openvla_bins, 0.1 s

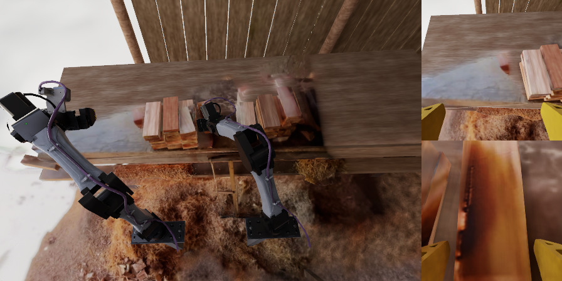R -6 -91 1125, -14 -14 98, 97 -21 11, 80. L -460 -90 749, -2 -34 94, 100 -4 1, 93. Camera 959, -1 -50 -87

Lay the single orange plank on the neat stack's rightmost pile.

128 128 128 128 128 128 219 128 128 128 128 128 128 255
